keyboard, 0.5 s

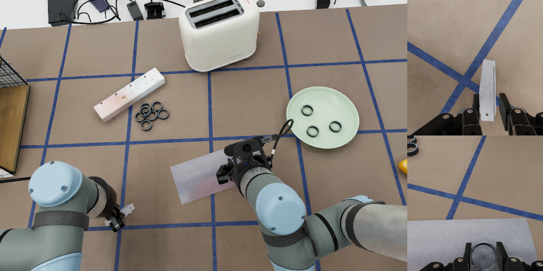R 40 773 287, -18 79 59, 95 0 30, 31. L -264 782 160, 1 100 0, -57 1 82, 26. Camera 813, -5 90 42, 100 6 0

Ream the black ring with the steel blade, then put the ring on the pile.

R> x31 L> f3
